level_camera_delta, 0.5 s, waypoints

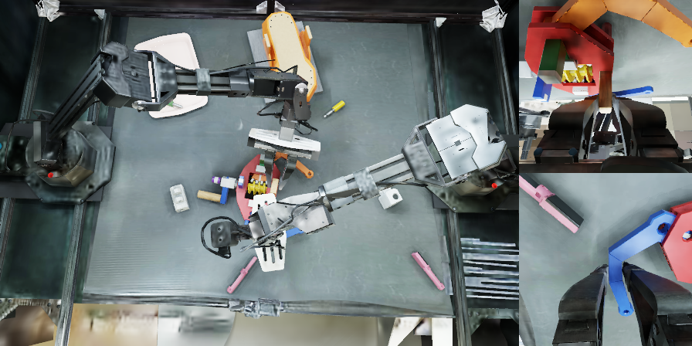R 34 897 111, 1 100 -1, -10 1 99, 13. L 41 860 224, -15 70 -69, 98 1 -20, 14. Camera 937, 1 96 28, 100 -1 0

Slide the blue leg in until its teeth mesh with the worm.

R500501513500503500487 L499503501500499500486
